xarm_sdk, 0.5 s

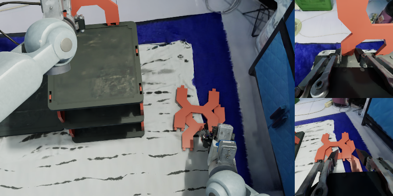R 437 -180 62, 76 -17 -62, -23 -97 -2, 57. L 689 216 355, 68 -1 -73, -1 -100 1, 36. Camera 109 79 1188, 37 -4 -93, -12 -99 0
right.set_servo_cartesian([436.6, -180.3, 62.2, -178.3, -51.4, -14.7])
right.set_gripper_position(478)
left.set_servo_cartesian([689.3, 216.3, 354.9, 179.5, -43.1, -0.5])
left.set_gripper_position(299)

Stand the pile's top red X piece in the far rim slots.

right.set_servo_cartesian([436.6, -180.3, 62.2, -178.4, -51.4, -14.6])
right.set_gripper_position(483)
left.set_servo_cartesian([687.9, 221.3, 350.8, 179.7, -43.1, -0.6])
left.set_gripper_position(0)
